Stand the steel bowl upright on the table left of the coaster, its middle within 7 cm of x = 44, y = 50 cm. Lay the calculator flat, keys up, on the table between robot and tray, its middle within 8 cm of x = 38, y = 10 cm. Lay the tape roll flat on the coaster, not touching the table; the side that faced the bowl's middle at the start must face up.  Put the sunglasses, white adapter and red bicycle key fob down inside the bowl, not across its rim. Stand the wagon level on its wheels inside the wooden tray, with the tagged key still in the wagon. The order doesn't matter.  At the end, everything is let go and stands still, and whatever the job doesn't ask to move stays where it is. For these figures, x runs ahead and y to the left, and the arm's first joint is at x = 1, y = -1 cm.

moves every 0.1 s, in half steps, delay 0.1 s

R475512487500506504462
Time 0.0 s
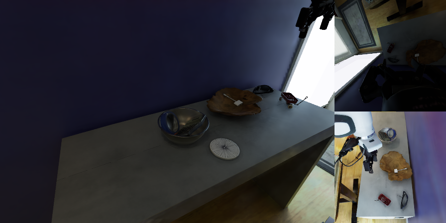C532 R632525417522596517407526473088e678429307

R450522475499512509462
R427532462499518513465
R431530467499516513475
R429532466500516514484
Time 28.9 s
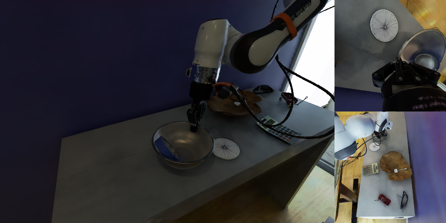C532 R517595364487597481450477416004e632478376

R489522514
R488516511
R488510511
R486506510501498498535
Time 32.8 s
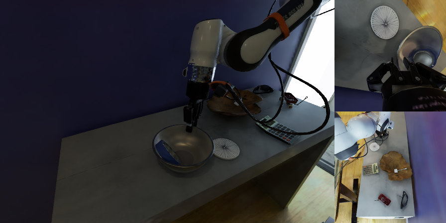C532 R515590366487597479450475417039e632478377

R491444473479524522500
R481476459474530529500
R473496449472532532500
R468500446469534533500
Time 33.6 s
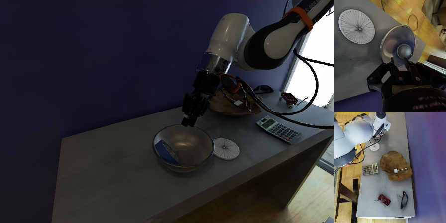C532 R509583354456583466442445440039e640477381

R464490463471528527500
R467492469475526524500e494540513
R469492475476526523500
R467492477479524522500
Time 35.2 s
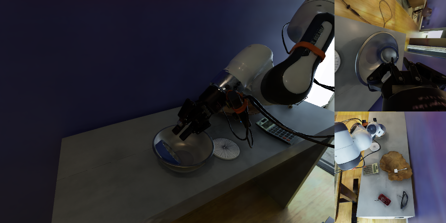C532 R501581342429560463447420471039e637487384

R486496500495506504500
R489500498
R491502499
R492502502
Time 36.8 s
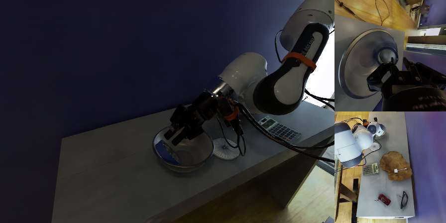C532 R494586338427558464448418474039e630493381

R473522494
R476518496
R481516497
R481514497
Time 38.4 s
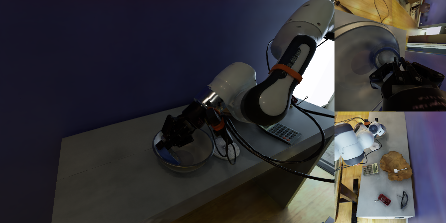C532 R488591337427558464447419476022e625499379

R499496497
hold
R500500500502500501477
R502500501502500501477
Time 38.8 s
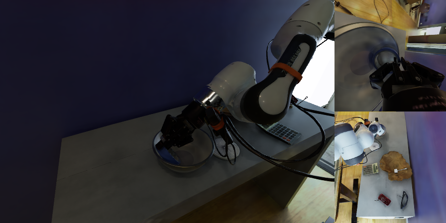C532 R487590336427558464447419476019e625499378

R502500501502500501481
R502500501502500501488
R502500501502500501488
R502500501500500500488
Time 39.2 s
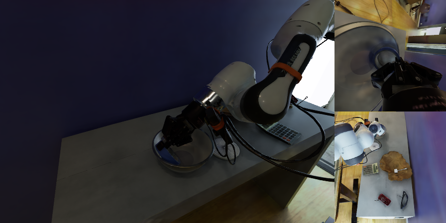C532 R487590337427558464447419476011e625499378

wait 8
R508468503509490494490
R514434504519480486490
R521404509527470480490
R526380515535464475490
R539378518539462473490
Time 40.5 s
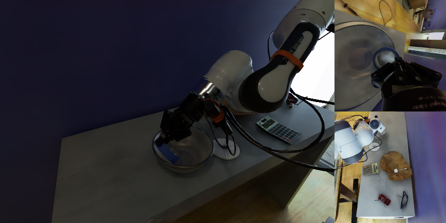C532 R487581336435565461446424464011e627490378

R547388519539462473490
R565418518539464473490
R575442520539464473490
R593474522538464474490
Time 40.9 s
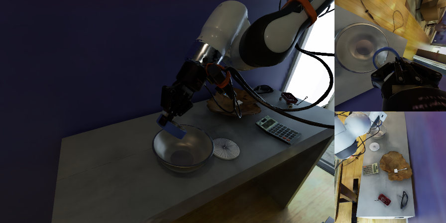C532 R492567338449577462446437444011e632476375

R606494521537464476490
R590502520528474482490
R594508520528474482490
R599510521531472482490
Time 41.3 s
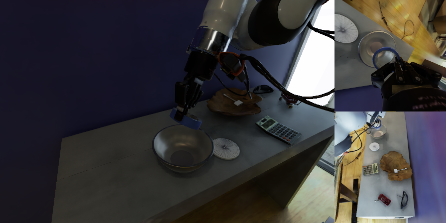C532 R505565340465588467450453427011e637467373

R585508519527476484490
R591504521530474483490
R599504523532472483490e534434462
R586502522529476485490e531440463
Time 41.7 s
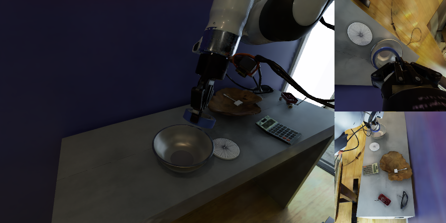C532 R516568341476593473457465417011e640461371

R594502525531474485490
R600504526532472483490
R586502525529474485490
R590508527530474483490
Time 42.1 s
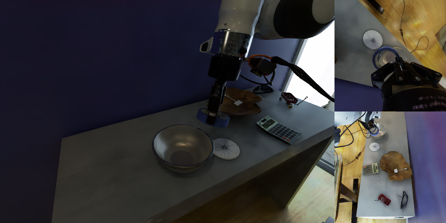C532 R526570342485597480464476410011e643456368

R594514527532472483490
R584514525529474485490
R569532523526478488490
R557552522523480491490
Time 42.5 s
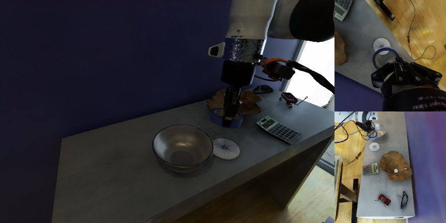C532 R539573344496599490475490404011e645452364

R550570523521482490490
R530586519516488494490
R510592511511492498490
R491592503506498502490e449542510
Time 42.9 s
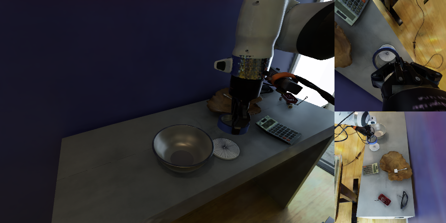C532 R546583346501600498482498402011e643452363

R482574498e456538510
R478566498
R473556502503500507490
R472552503503500507490
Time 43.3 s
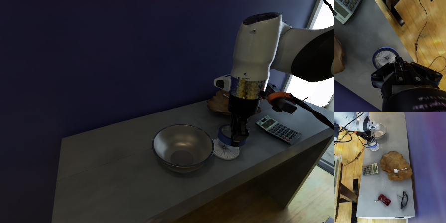C532 R547595346503600499483499402011e637457365

R472548503503500507490
R473542502
R475532503
R476526501
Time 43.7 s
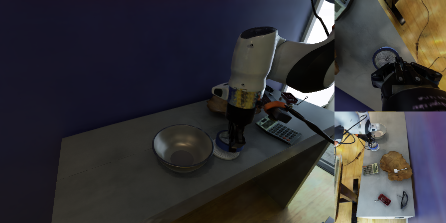C532 R547600346502600499483499401011e635460366

R476522501
R476522501
R476524501
R476526501
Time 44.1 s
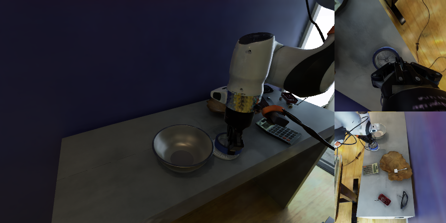C532 R546603346502600499483499401011e633463366

R477522502
R477516502
R479510503502502504515
R479508503502502504515
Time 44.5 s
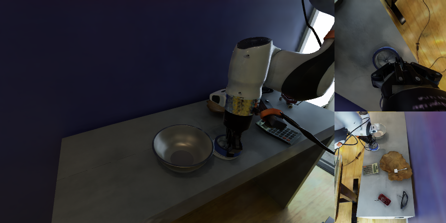C532 R545605346502600499483499401011e632464367

R482506503502502504514
R483506501502502504507
R486508500
R490506501
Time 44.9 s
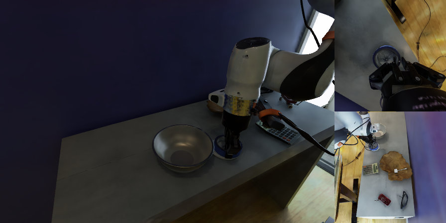C532 R544606346501600499482500402026e631465367

R493504500
R497502501
hold
hold
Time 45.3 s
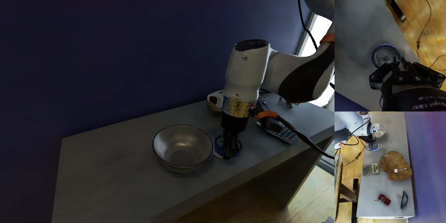C532 R543606346500600499482500402026e631465367

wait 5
R503454499
R503408499
R515382529501506498530
R539372561506512494530
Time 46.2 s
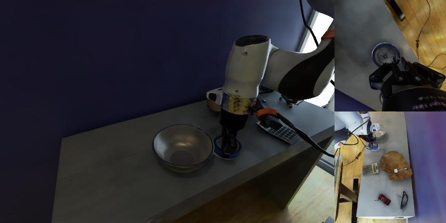C532 R540600346498600498480498402028e633462366

R563406586508516491527
R578440593506520490518
R581470588505520489509
R567484555502514489500
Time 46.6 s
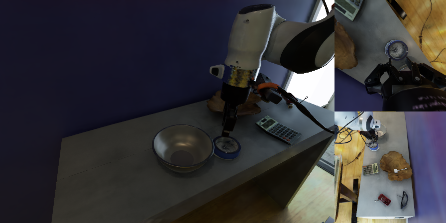C532 R544588360498600503469502405056e641455365

R562488552502514489500
R560486555502516489500
R563484572502520489500
R566482583504524491500
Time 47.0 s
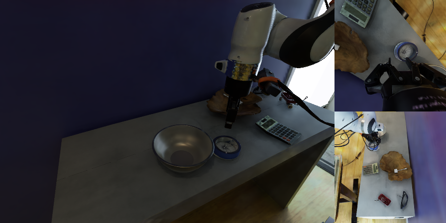C532 R550588370500600504462504408056e645453365

R568482587504526491500e529470481
R569482585505526489500e525472480
R554484556504518491500
R551482554504518491500
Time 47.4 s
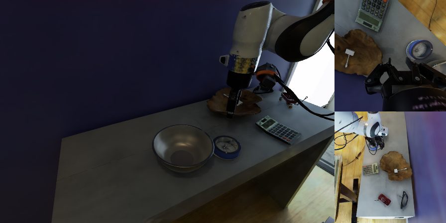C532 R557587384503600506451507413056e649451365

R550482559503520492500
R556482572504524491500
R560482584504526491500
R558482587502528489500
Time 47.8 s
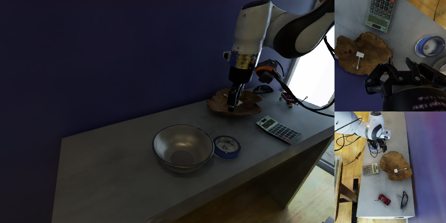C532 R561586392504600509444509418056e650450365

R556482586501528491500
R542484556500520493500
R542484553500520493500
R545486555501522491500
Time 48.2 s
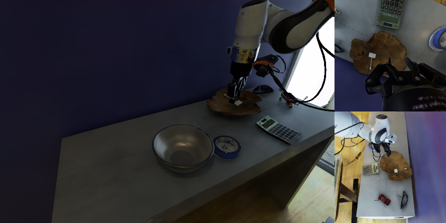C532 R567585406507599511434512426056e653450366

R551484569501524491500
R553486580501526491500
R556490583499528490500
R551494576498528492500
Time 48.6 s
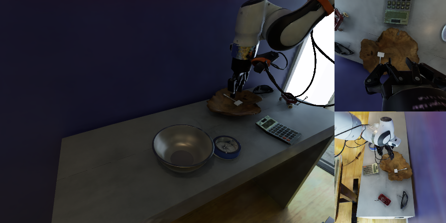C532 R574583419510599513427516434056e654450367

R539498551497522493500
R529512536494518494500
R525524523494516494500
R523528520493516496500
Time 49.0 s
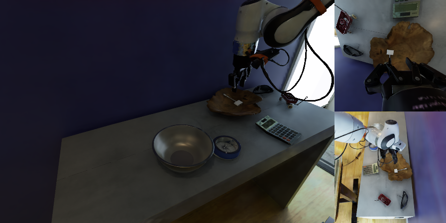C532 R579583428513598514421519442056e655451369

R521528519494514494500
R518526516496512495500
R515522514496510495500
R511518512496508495500
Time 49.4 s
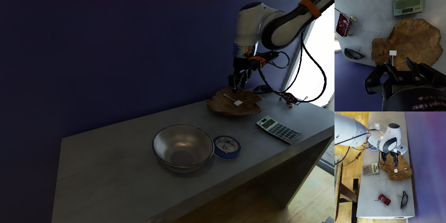C532 R581586431513598512417518447056e655453371

R511516512499506494500
R511516512499506494500e488512507
R512516510499506494500
R508514505499504494500
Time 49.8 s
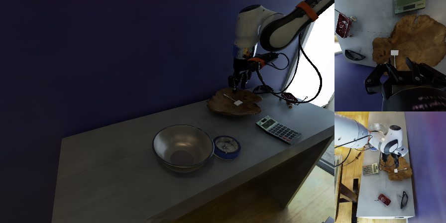C532 R583588433515598513416519449056e655454372

R504510500
R501508498
R501506498
R504506498
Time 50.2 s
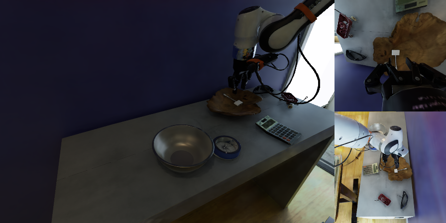C532 R583588433515598513416520450056e654455372

R504506498
R505504496
R502502497
hold
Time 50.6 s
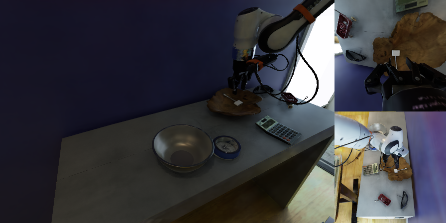C532 R583589433516598512416520450056e654455373

hold
hold
hold
hold
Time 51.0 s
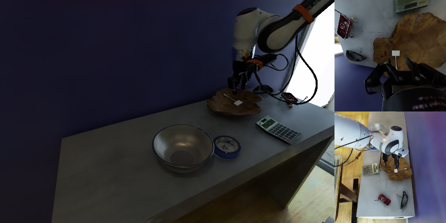C532 R583589433517598512416520450056e653456373

R507526500
R512548503499502502500
R514564504
R510566506501504503500
R501550510
R497540512504500505500
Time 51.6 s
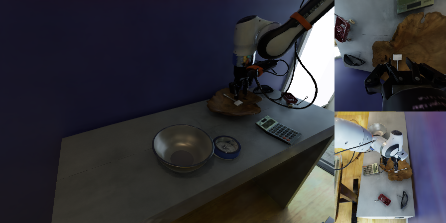C532 R587598433519598509415520452056e653459376

R493532515504498505500
R493528515507498504500
R494526513507498504500
R492526512507498504500
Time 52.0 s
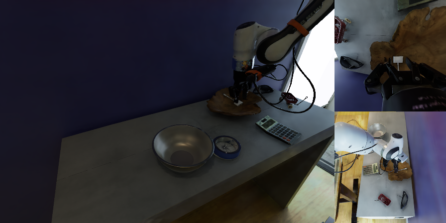C532 R587602433519598509415521452056e652462378

R494524510504498505500
R492520512504498505500
R492520512506496506500
R492518512506496506500
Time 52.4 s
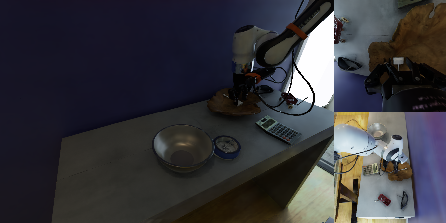C532 R588604433519598508415520452056e651463379

R494514510506496506491
R492510509505498503491
R492506509505498503493
R490504508507498504500
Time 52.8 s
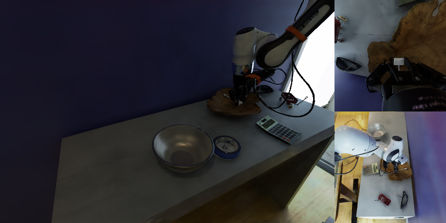C532 R588606434518598509415520452046e651464379

R493504507505498503500
R494504506504498505500
R498504503
hold
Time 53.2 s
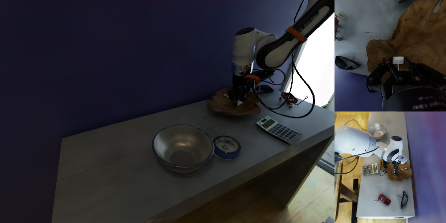C532 R587606435517598511415520452046e651465379

hold
R502500497
R502498497500500500460
R503498495500500500460
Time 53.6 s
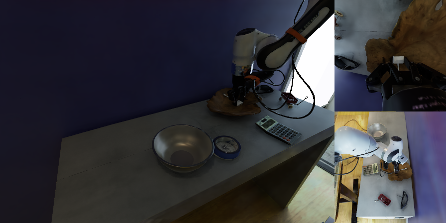C532 R586606435516598511415520452043e651465379

R503498495500500500460
R503498495500500500463
R503498495498500499463
R503498495498500499463
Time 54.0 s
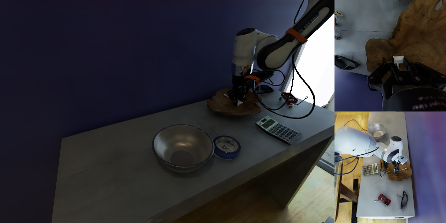C532 R586606435516598511415520452036e651465379

R503498495
R503498495
R503498495
R503498495
R503498495
R502498497
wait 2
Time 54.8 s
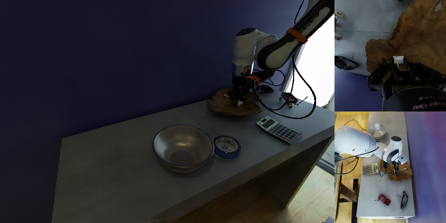C532 R587606435516598511415520451036e652464379

hold
R502450501
R502402501
R486364484
R473344464502498501490
R460378441503496502490
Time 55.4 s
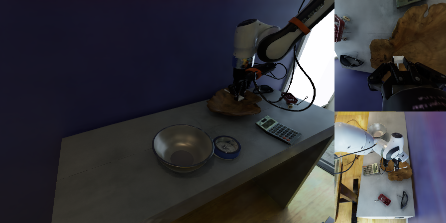C532 R584593434515598510414518453036e654458375

R453422425
R452460419501496503490
R462484440
R456492443500502504490
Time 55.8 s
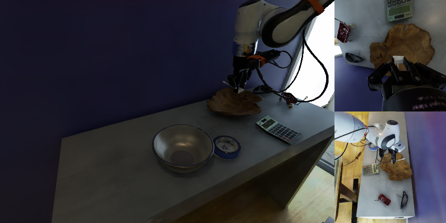C532 R577583422514598511415517450036e654451368

R448492445501502506490
R437492436503502507490
R441490448503502507490
R439488444505502508490
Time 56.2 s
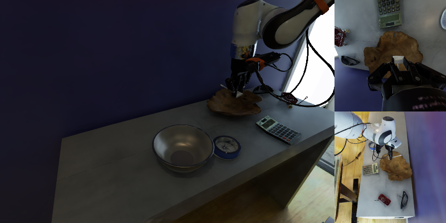C532 R571584412513599510415516450036e651450366

R436488444503502509490
R430488438503502509490
R440488449503502509490e474492474
R436488447503502509490e472492473
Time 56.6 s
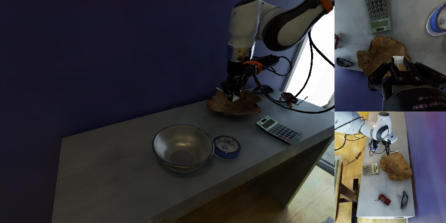C532 R564583403511599510415515450036e648450364

R434488443503502509490
R431488441505502510490
R442490453503502509490
R439490451503502509490
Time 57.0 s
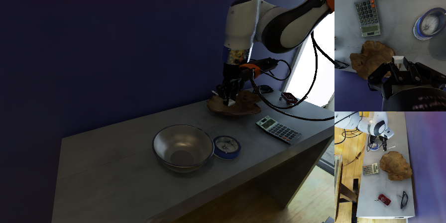C532 R556583393509599511415513450036e645450361

R435490449502504511490
R426490441502504511490
R434490451503502509490
R430490446503502509490
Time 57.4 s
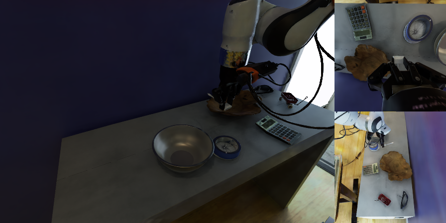C532 R550583383506599511414511450036e642450359

R424490444502502511490
R415490440502502511490
R423492453502502511490
R420496451501502510490
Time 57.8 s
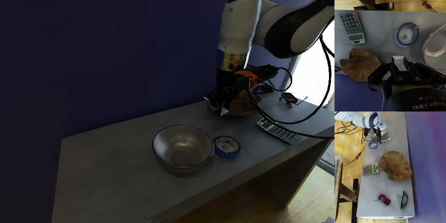C532 R543581374504599512414509450036e638450356

R418500447501502510490
R410502440501500510490
R420502451501500510490
R417502449501500510490
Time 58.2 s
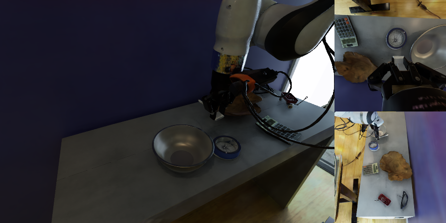C532 R536581364501599512414507450036e635451354

R415502448502502508490
R409502439502502508490
R420504451502502508490
R421506449503502507490
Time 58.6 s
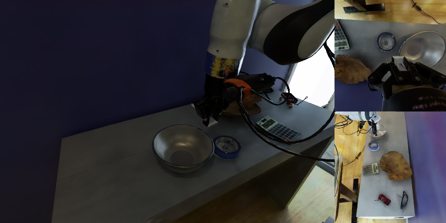C532 R527580354498599511414504450036e630453352

R419508448503502507490
R414508442503502507490
R423508453
R431532460e444546480
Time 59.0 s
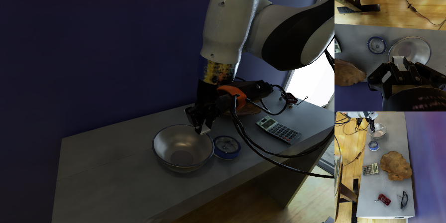C532 R520580345495599511414501450036e625456350

R435556468504502505490e438556482
R434578469504502505490
R442566479504500505490
R447574490503500507490
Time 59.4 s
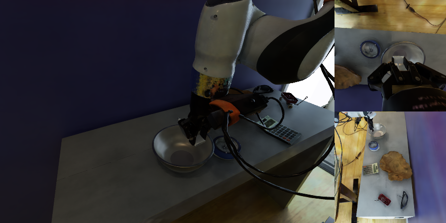C532 R516587339495599512414502450036e620461348

R454574501503502507490
R459574509503502507490
R461570508503502507490
R461560506503500507490
